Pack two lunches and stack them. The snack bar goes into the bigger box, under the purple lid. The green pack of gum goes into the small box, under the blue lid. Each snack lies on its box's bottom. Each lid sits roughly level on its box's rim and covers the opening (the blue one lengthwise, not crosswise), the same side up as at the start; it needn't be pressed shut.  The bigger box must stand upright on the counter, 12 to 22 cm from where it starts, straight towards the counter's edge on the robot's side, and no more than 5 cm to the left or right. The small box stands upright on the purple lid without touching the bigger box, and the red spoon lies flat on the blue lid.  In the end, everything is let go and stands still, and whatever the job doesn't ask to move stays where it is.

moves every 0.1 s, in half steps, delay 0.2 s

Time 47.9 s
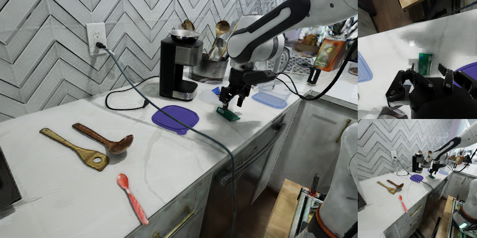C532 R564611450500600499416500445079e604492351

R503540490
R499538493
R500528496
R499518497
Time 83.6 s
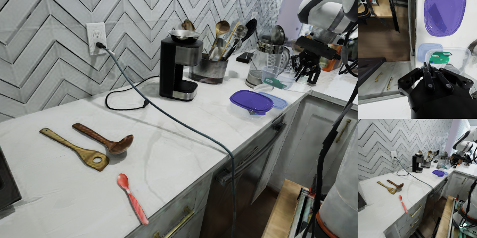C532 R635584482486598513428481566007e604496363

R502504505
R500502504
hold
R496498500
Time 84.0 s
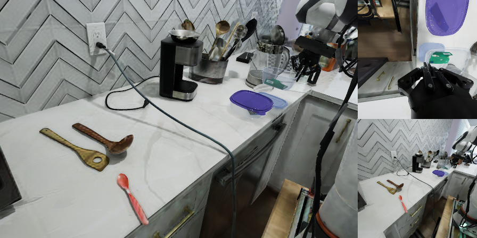C532 R637585483489599510427485567007e603497365

R493496501
R493498501
R494498499
R496498498
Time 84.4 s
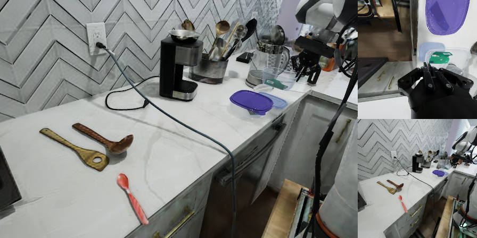C532 R636585483488599510428484567007e602497365

R496498498
R496498498
R480498482502498501494
R462498469
R433500439502494501494
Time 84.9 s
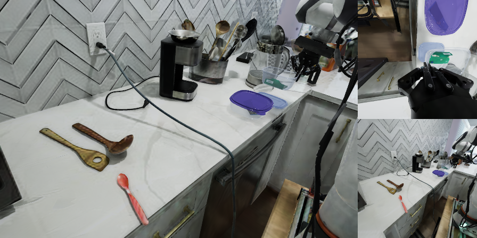C532 R636585483488599511428484567007e603496364

R408502417503494499494
R385502400504492500494
R372502391507492504494
R375502395509490505494
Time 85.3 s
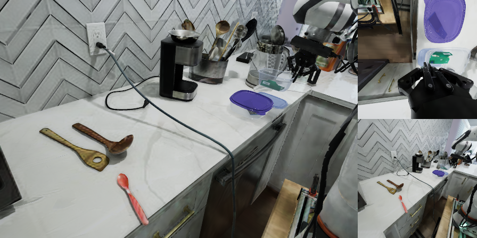C532 R626584475489599507426487567007e609493355

R385504400511492506494
R405508415509492505494
R423510427508494502494
R447520447509496500494
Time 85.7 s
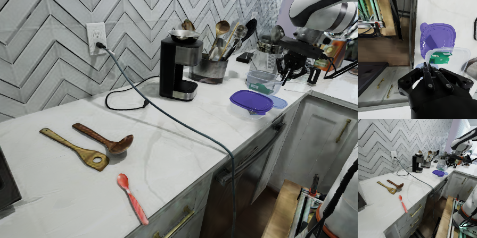C532 R609583461487599507424485564007e620491339

R464528461507498499494
R481538476507498499494
R493546487505500498494
R500548496506500497494
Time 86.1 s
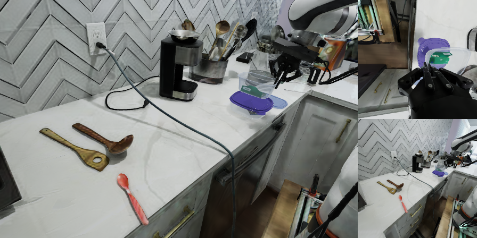C532 R601584454485599508423483562007e625492332

R503548499505500496494
R504538502505500496494
R504530505505500496494
R506524506505500496494
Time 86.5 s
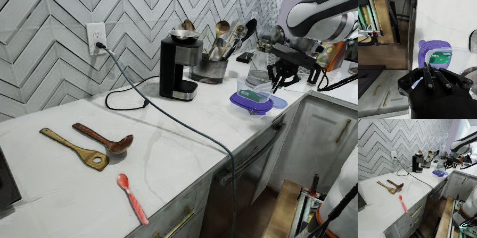C532 R600589452485598508423483562007e626492332

R508522506505500496494
R508520506505500496518
R508520506505500496518
R506518506504500497517
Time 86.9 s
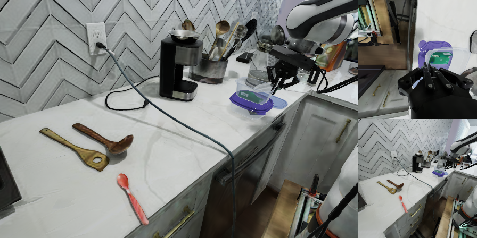C532 R600589453485598509423482562012e626492332

R505514503502500496507
R504508502
hold
hold
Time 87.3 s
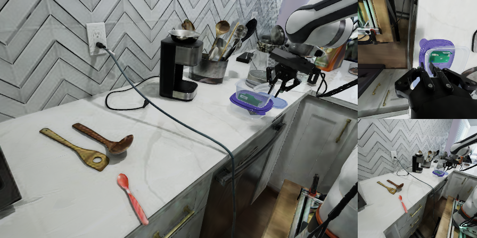C532 R601591453487599511423483561025e626492332

hold
hold
hold
hold
hold
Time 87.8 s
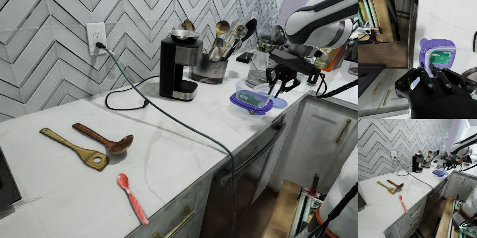C532 R601592453487599511423483561024e626492332

hold
R501474503
R501452503
R531446528496502498508
R560448545490504493508
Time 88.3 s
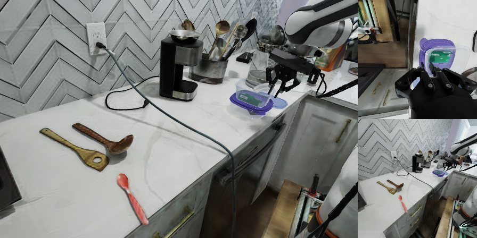C532 R601589455487598512423482562025e625492333

R594476570485506490506
R614504592482506486500
R610552599481506485500
R603586600479504484500
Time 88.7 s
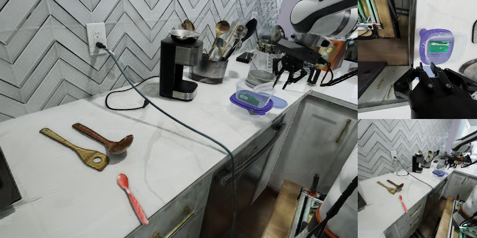C532 R613584462490599511426485565032e621492339

R585608591479502484500
R576616583482500483500
R559598568486500488500
R548580555489498492500
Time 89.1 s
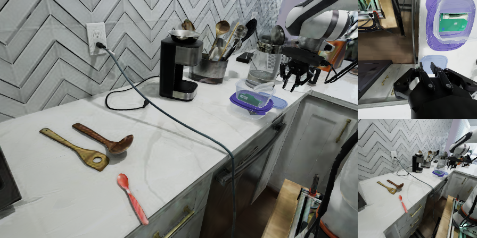C532 R627596474496600504428495569032e606494357

R527548539495498497500
R509524525
R497508514499496506500
R491500509500496509500
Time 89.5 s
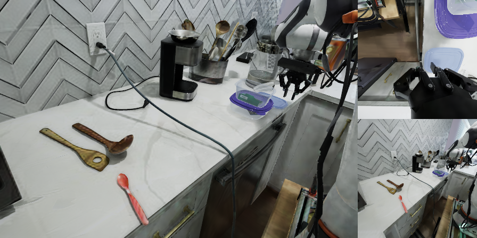C532 R634606480504600500429503570032e596500371

R490500506500496509500
R489502503499496511500
R491504500498496508500
R493504496497498505500
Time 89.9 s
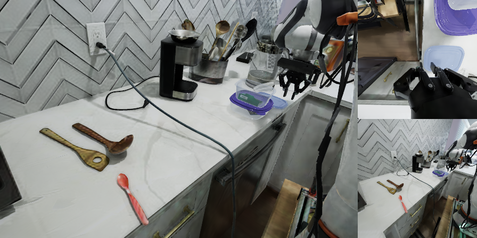C532 R634605481502600501428501570032e596501372

R495502497
R496502498
hold
hold
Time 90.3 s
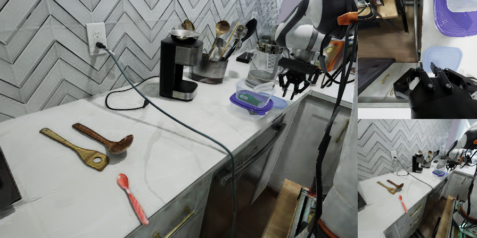C532 R633606481500600500428500569032e596501373

hold
hold
hold
hold
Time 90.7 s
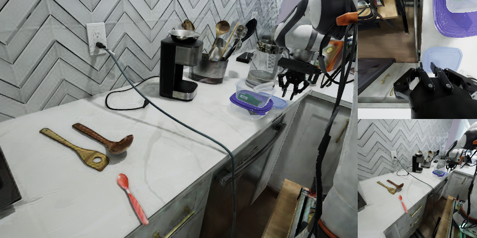C532 R633606481500600499428500569032e596502374

R502518501
R504538502
R504552502
R505560503
R506558506
R505552507
R504536505
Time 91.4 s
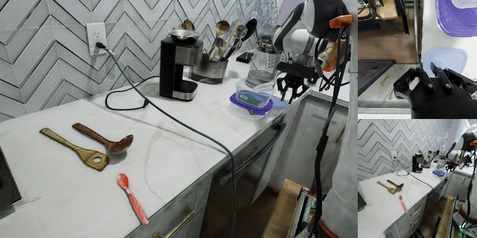C532 R633614481499600497428502569032e595504377

R503520504505502498500
R503510504507502499500
R504512502505502498500
R504510502505500498468
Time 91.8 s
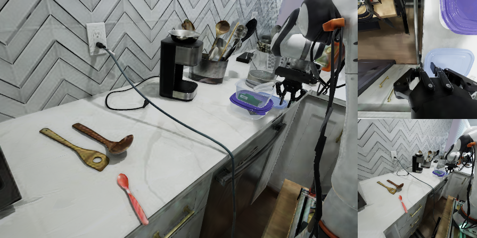C532 R633616481499600497428502569032e594505378

R502510501505500498468
R501512498504500500471
R499512493503500499481
R498512492500500500488
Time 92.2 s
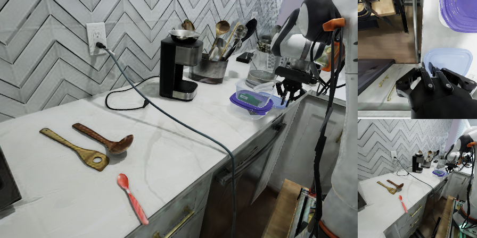C532 R634616482500600499428501570012e594505378

R498512492500500500489
R498486492500500500489
R498460492
R498410492
R498358490
R497322489
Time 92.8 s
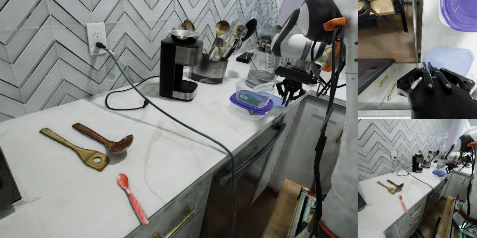C532 R634615483500600500428500569012e595504376

R496306486
R496336482
R499370481496504500490
R501422480493504496490
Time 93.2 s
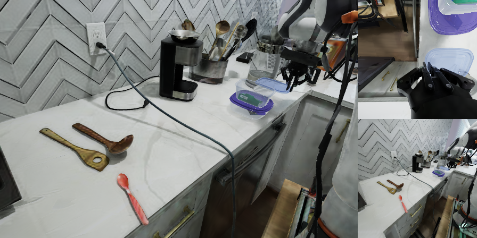C532 R633589484498600502427497568012e599499370

R505456482494504494490
R506478485492504494490
R504484484492504494490
R506484485492504494490
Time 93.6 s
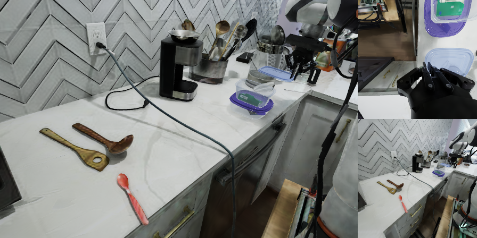C532 R633584483497600502427496569012e601498367

R505484487494504494490
R505484491496502495490
R503486495
R502492496
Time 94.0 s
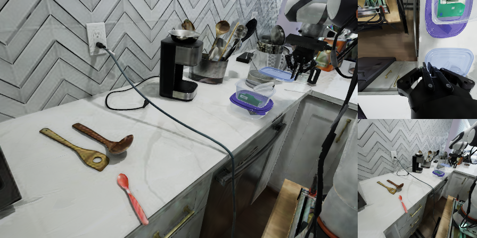C532 R633583482499600500428499569012e601498367

R501496498
hold
hold
hold
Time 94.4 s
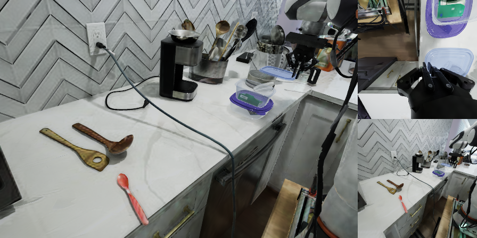C532 R633581481500600499428501570012e601497366

R483502484
R469502470500496500490
R436502441500494500490
R410502418503490504490
R388502400503488506490
R377502391506486510490
